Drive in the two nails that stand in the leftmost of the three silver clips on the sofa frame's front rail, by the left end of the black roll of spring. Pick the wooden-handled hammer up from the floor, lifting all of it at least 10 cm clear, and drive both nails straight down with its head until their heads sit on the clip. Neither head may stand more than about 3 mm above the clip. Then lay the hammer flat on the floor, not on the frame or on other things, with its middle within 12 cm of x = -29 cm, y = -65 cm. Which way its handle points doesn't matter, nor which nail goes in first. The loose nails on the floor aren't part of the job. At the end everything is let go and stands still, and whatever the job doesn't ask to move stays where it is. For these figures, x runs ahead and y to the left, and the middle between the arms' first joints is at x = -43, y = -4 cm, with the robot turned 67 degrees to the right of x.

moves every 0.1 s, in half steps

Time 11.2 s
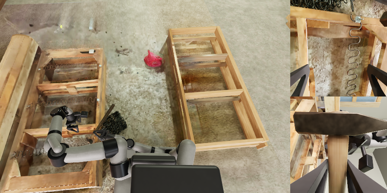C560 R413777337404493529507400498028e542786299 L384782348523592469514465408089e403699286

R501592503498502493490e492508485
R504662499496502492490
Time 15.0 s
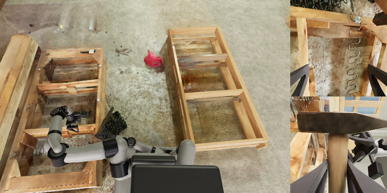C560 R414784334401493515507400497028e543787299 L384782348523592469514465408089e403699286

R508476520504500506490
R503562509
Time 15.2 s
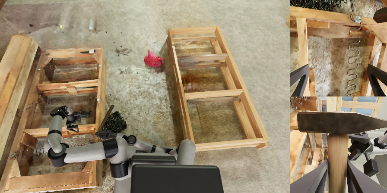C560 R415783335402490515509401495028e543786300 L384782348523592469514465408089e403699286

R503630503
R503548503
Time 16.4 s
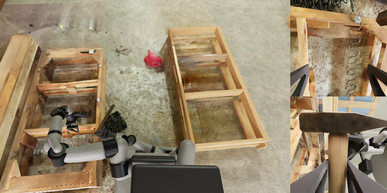C560 R414780335402488515511401494028e541787297 L384782348523592469514465408089e403699286

R504654501
R504568501
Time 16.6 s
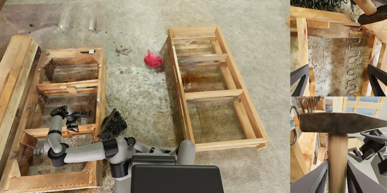C560 R415798336402492516507400495028e540788297 L384782348523592469514465408089e403699286

R502440501
R499424502
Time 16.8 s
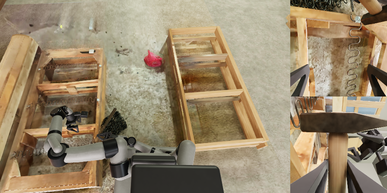C560 R415790335402491516508400495028e541788296 L384782348523592469514465408089e403699286

R501466503e499504491
R503510503e497506489
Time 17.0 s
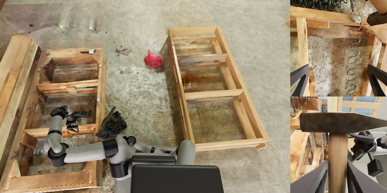C560 R414788335402491515509401495028e541788296 L384782348523592469514465408089e403699286

R504514501
R503502505
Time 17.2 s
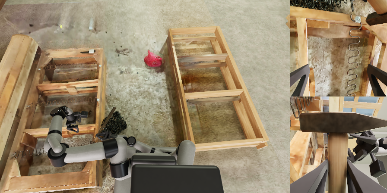C560 R415789335401491515508400495028e541788295 L384782348523592469514465408089e403699286

R502500507
R503500505
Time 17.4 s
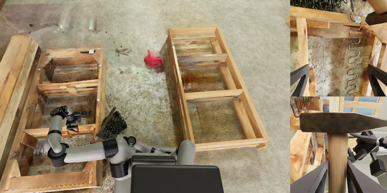C560 R415789335402491515508400495028e541788295 L384782348523592469514465408089e403699286

hold
hold
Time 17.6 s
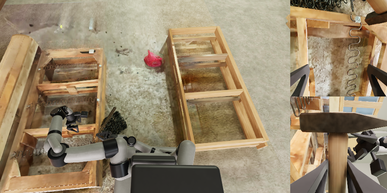C560 R415789335402491516508400495028e541788295 L384782348523592469514465408089e403699286

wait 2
R504484501495500496490
R506470502492500491490
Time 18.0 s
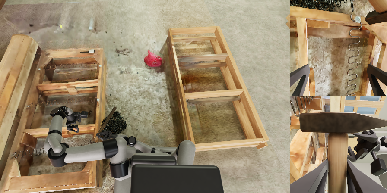C560 R415788336402494516505400497028e542789295 L384782348523592469514465408089e403699286

R504474501496500494490
R500492500
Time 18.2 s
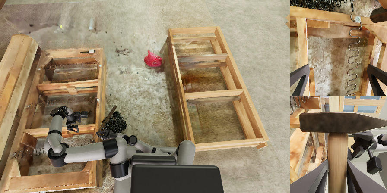C560 R416784336402495517505400498028e542789294 L384782348523592469514465408089e403699286

R499574496
R499638496
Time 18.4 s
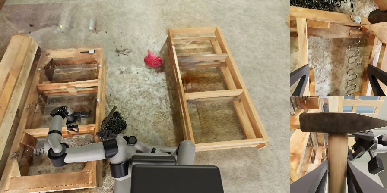C560 R415791336402493517506400497028e541789294 L384782348523592469514465408089e403699286

R501550496
R499414496
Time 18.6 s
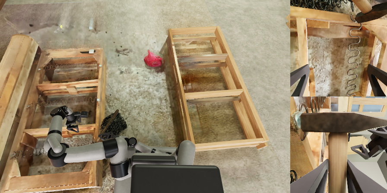C560 R416796336402498517502400500028e541789294 L384782348523592469514465408089e403699286

R495394496
R498452499
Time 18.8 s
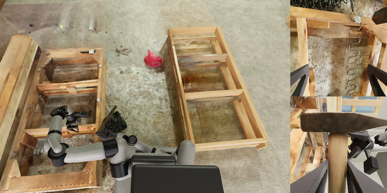C560 R415782336402493517507400497028e542789294 L384782348523592469514465408089e403699286

R499584496
R502654494
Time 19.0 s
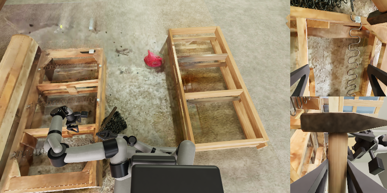C560 R415792336402494516506400497028e541789294 L384782348523592469514465408089e403699286

R503550499
R499404496e509506484
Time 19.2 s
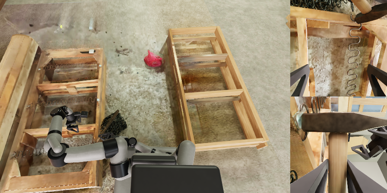C560 R416796336402498517502400499028e541789294 L384782348523592469514465408089e403699286

R495394496e506504489
R497454497500498506490
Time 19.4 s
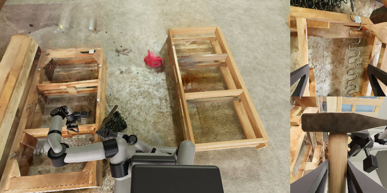C560 R416782338402493518507400496028e541789293 L384782348523592469514465408089e403699286

R497586489
R500654487497496497490
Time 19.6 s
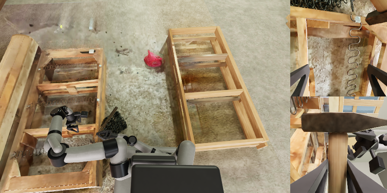C560 R416793336402494516506400498028e540789293 L384782348523592469514465408089e403699286

R500562494
R499428497
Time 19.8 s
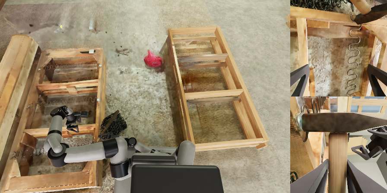C560 R416797336401497517503400500028e540789293 L384782348523592469514465408089e403699286

R497416497
R497462497
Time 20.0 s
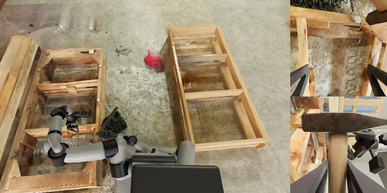C560 R416787337402493517507400498028e541789293 L384782348523592469514465408089e403699286

R499514496
R502518494e501502492
